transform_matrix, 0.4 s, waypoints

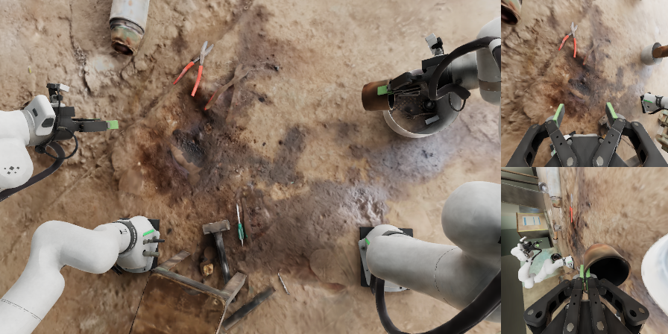R 472 -420 244, -1 87 -49, -1 -49 -87, 7. L 368 383 356, 28 -43 -86, -20 -90 39, 90. Camera 149 -197 1122, 11 18 -98, 2 -98 -18
right matrix: 1.000 -0.010 -0.008 0.472 0.002 -0.492 0.870 -0.420 -0.012 -0.870 -0.492 0.244; gripper: 0.007
left matrix: 0.940 -0.198 0.279 0.368 -0.062 -0.901 -0.429 0.383 0.336 0.386 -0.859 0.356; gripper: 0.090

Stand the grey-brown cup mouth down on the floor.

right matrix: 1.000 0.000 0.004 0.454 -0.003 -0.225 0.974 -0.296 0.001 -0.974 -0.225 0.260; gripper: 0.000
left matrix: 0.972 -0.232 0.036 0.389 -0.116 -0.608 -0.786 0.213 0.204 0.760 -0.618 0.336
